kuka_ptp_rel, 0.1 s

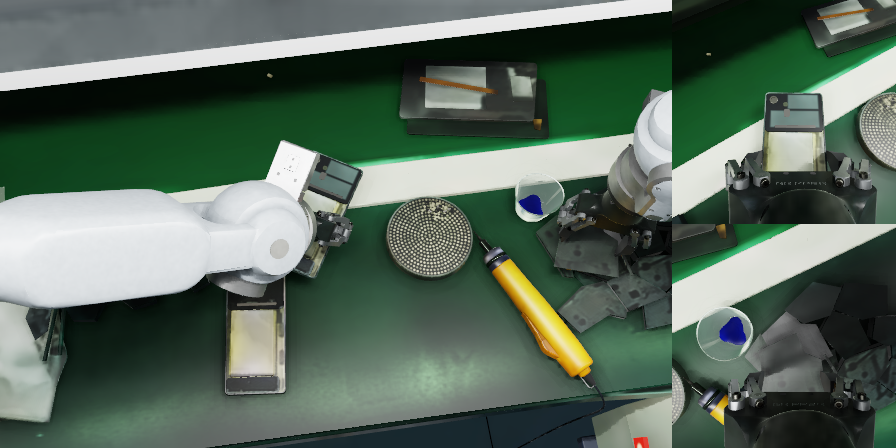R joints 1 22 -64 102 154 -29 66, 387 -348 46, 0 0 -100, -41 -91 0, 66. L joints -15 -60 88 -102 -121 17 -45, 478 1 48, 41 -22 -89, -51 -86 -2, 77. Camera 92 23 1002, 36 -5 -93, -13 -99 0

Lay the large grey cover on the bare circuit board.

R: PTP_REL {A1 0.71, A2 -0.51, A3 0.33, A4 1.21, A5 1.06, A6 0.25, A7 1.26}
R: GRIP(54.2)
L: PTP_REL {A1 0.90, A2 -0.57, A3 -0.36, A4 -1.87, A5 -1.26, A6 -2.86, A7 -3.80}
L: GRIP(61.8)
